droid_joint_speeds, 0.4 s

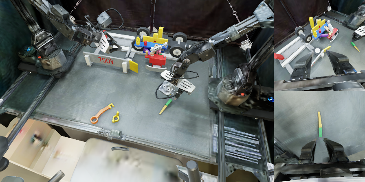R joints 12 -6 46 10 43 -58, -81 -205 43, -14 7 -99, 45 89 0, 25. L joints -17 -11 41 68 51 -104, 50 96 181, 58 -59 -57, -71 -71 0, 45. Camera -563 -161 708, 57 15 -81, 25 -97 -1

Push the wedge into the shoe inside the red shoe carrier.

[0.01, 0.13, 0.04, 0.03, -0.17, -0.03, 0.57, 0.00, 0.00, 0.00, 0.00, 0.00, 0.00, 0.24]
